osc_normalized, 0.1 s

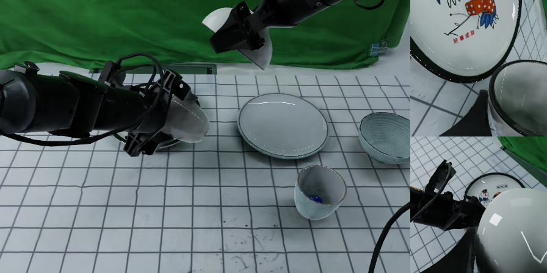R 453 -33 249, 33 65 -68, 83 -55 -12, 96. L 436 61 93, 59 -47 -66, 45 -49 75, 75. Camera 20 13 505, 67 0 -74, 1 -100 1

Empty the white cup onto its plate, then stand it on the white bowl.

[0.034, 0.053, -0.050, -0.062, -0.048, 0.029, -0.11, -0.046, 0.000, 0.010, 0.091, -0.046, -0.014, 0.29]
